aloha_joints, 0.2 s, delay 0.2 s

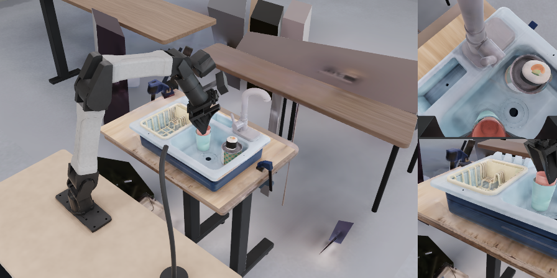R joints -11 106 96 -54 16 30, 401 -104 113, 34 -35 -87, -70 -72 1, 41. Camera -373 -860 881, 58 55 -60, 69 -73 0
[-0.189, 1.858, 1.669, -0.951, 0.284, 0.517, 0.55]

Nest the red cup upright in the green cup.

[-0.188, 1.866, 1.664, -0.938, 0.288, 0.522, 0.34]
